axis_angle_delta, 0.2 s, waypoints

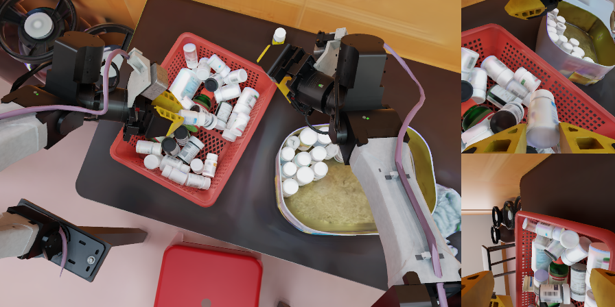R 454 59 150, 24 82 -53, 5 -55 -83, 71. L 309 180 137, 38 -82 -43, -76 -54 37, 23. Camera 164 8 768, 19 8 -98, 44 -90 1

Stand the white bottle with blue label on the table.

right position: -3.7 0.1 3.3; rotation: 0.47 0.85 -0.23 13.7; gripper: 7.5
left position: 2.5 -1.4 3.5; rotation: -0.69 -0.41 0.60 16.3; gripper: 1.9
